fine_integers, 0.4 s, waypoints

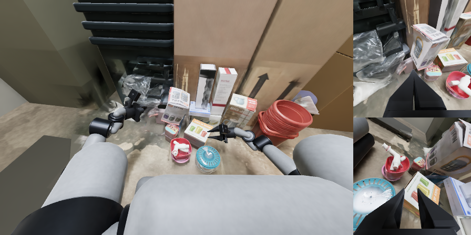R 453 -132 197, 21 87 -45, 92 -2 39, 29. L 529 229 331, 77 -50 -39, -59 -80 -14, 0. Base. Camera 66 59 736, 70 0 -72, 0 -100 1
45253,-13248,19750,-14706,-18330,-13081,2942,52903,22892,33120,22852,-8679,15734,0,0,0,0

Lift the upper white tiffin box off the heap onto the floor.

45261,-13259,19728,-14710,-18340,-13079,3034,52908,22899,33130,22858,-8677,15744,0,335,1354,-416
